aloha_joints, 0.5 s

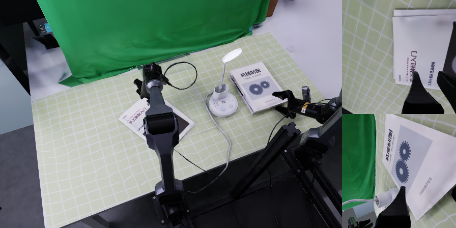R joints -46 95 -7 -73 -56 96, 255 -313 53, 79 33 -52, -47 -23 -85, 77. L joints -10 111 -89 11 64 46, 418 260 116, 18 13 -98, -85 -49 -22, 34. Camera -208 366 1040, 49 -17 -86, -33 -94 0
[-0.178, 1.937, -1.552, 0.188, 1.120, 0.802, 0.34, -0.800, 1.658, -0.131, -1.275, -0.982, 1.681, 0.77]

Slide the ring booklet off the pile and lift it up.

[-0.177, 1.949, -1.536, 0.145, 1.120, 0.817, 0.33, -0.934, 1.593, -0.114, -1.447, -0.991, 1.732, 0.77]
